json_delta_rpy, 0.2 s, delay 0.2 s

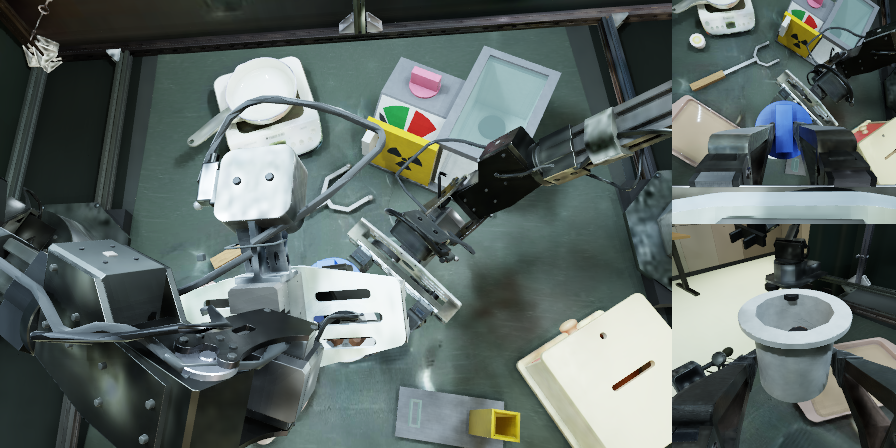R -130 29 156, -70 71 -7, 71 70 0, 53. L -120 42 320, 47 -18 -86, -2 -98 20, 16. Camera -222 9 732, 36 5 -93, -3 -100 -7

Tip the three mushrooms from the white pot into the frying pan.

{"right": {"grip": 0.68}, "left": {"position": {"x": 14.3, "y": 13.4, "z": -17.2}, "rotation": {"roll": -2.3, "pitch": -1.4, "yaw": -4.1}, "grip": 0.00}}
